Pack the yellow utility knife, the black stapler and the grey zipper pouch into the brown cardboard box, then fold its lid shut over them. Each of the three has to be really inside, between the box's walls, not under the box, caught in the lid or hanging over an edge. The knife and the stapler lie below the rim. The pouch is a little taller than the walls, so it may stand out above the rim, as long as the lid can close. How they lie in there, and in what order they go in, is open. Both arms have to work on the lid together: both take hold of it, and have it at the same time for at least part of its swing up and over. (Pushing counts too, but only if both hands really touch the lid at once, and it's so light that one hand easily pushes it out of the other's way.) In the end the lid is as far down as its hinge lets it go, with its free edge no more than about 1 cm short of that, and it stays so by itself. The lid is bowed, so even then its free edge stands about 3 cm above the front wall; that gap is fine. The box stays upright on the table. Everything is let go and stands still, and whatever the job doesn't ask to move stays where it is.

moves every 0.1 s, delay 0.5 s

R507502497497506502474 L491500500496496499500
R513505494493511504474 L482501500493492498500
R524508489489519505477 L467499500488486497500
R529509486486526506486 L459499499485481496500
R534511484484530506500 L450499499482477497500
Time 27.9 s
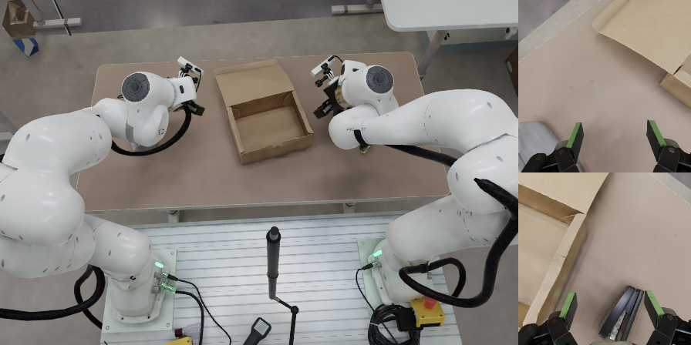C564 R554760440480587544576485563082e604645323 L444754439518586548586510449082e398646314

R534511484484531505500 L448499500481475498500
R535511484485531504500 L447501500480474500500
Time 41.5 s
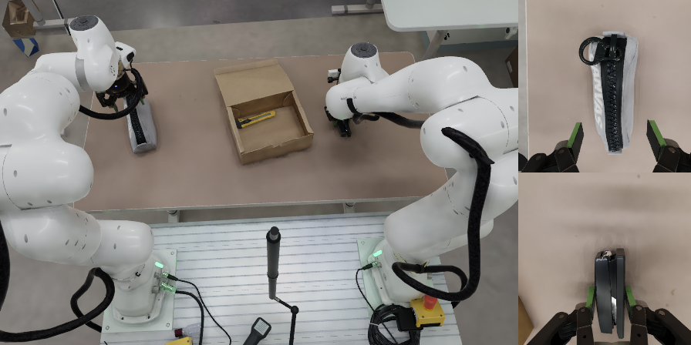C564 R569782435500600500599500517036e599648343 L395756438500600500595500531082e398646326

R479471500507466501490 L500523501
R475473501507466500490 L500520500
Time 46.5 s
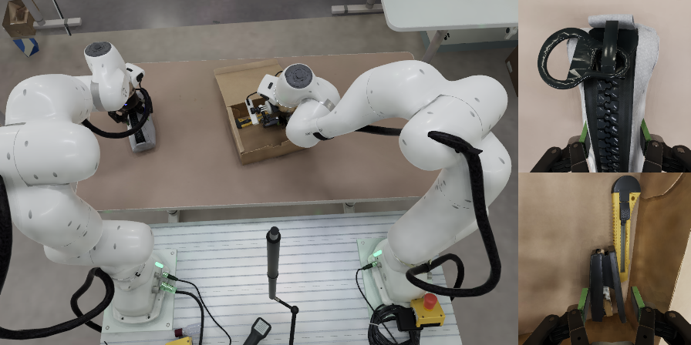C564 R514772440488594531467467588052e589650348 L396775437501600500596499528060e399648335

R503496506485539521488 L559481490498523499490
R502495509485539521500 L560484490498520499490
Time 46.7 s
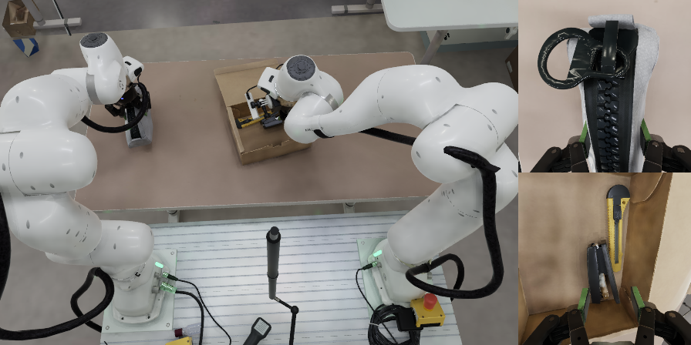C564 R514764438488594531467467588052e591648342 L396769437501600500598499522060e398647332

R502495512483539520500 L561489491498519498490
R503497514481538519500 L562493491498519498490
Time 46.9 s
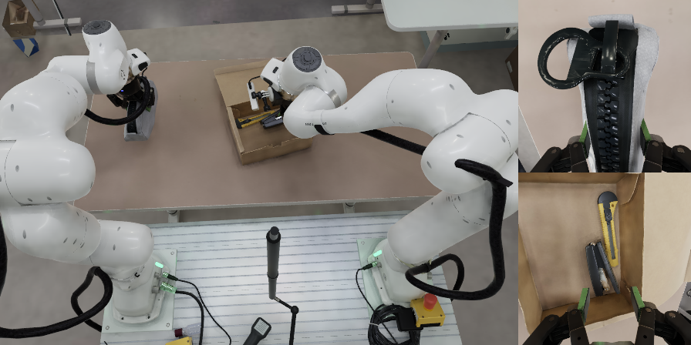C564 R515756436484594529485469594051e594647336 L404757436501600498600499494060e399646327

R503498518479537518500 L562496492499519499490
R503497521478537518500 L561494492499520499490
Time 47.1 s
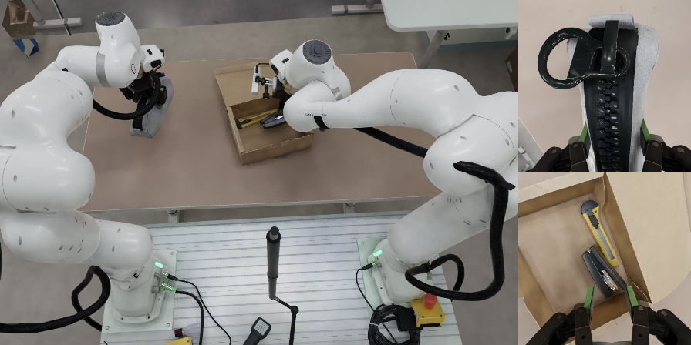C564 R516754437478594525517478596038e595646335 L416752435501600496597498475060e400646325

R505498525477537517500 L561494491499521498490
R506499527475536517500 L561494492498521498490
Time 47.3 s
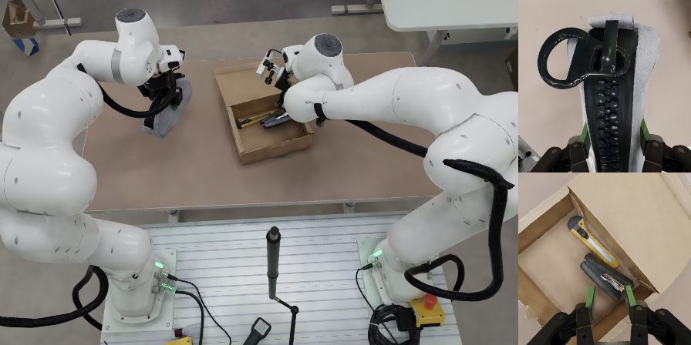C564 R516753439470593522547494588037e595646336 L429750433501600495592497461060e401646325

R507500530473535516500 L562495492498520498490
R507500533473534515500 L562494492498520498490
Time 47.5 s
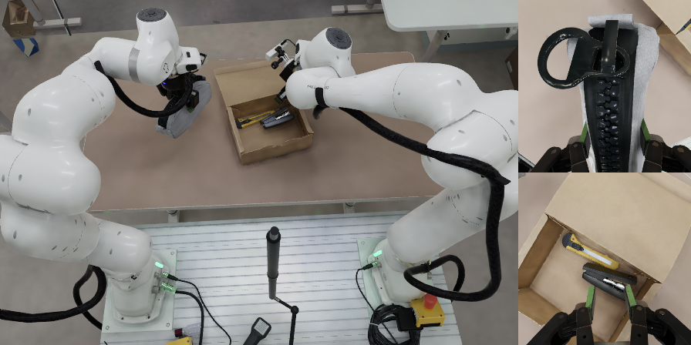C564 R517753443463591518570514570037e595647338 L443750431502600494585495448060e403647327

R507501534471533514500 L561494492499521498490
R506501532470533514500 L561493492499521498490
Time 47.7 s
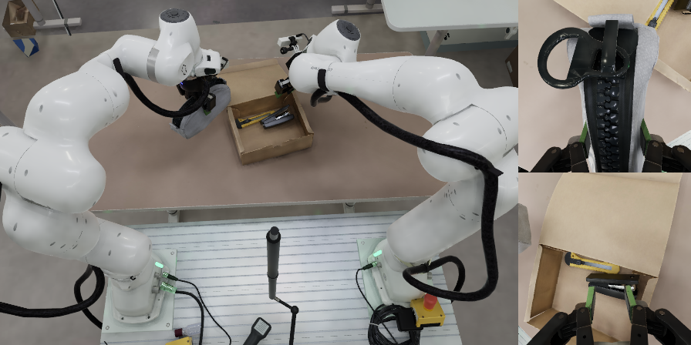C564 R518752447456589515584534543037e595648342 L456749429502600493576494435060e405647330

R507501530468532513500 L554493493499518499490
R506502528467531512500 L546494495499515499490
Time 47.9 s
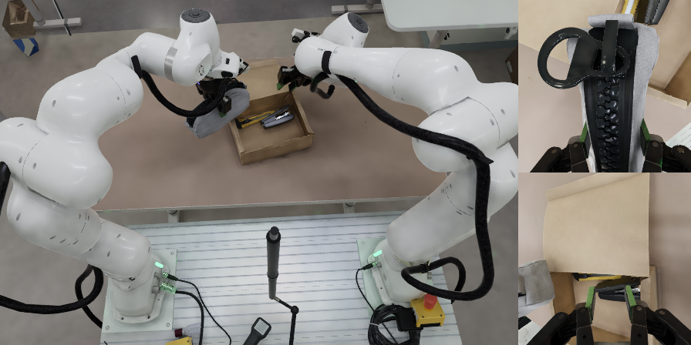C564 R520752453449586511586550511037e594649346 L469749427503600492565492424060e409648334

R504503525466529511500 L529494498500510499490
R504504525465528511500 L518493499500506499490
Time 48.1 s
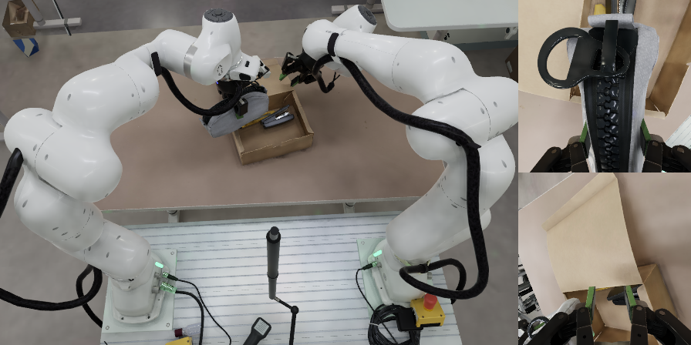C564 R522752458445583509582556486037e594651351 L479749426503599490555490417060e411649337

R504504522463527510500 L505493500500503500490
R504504521462526510500 L500494500
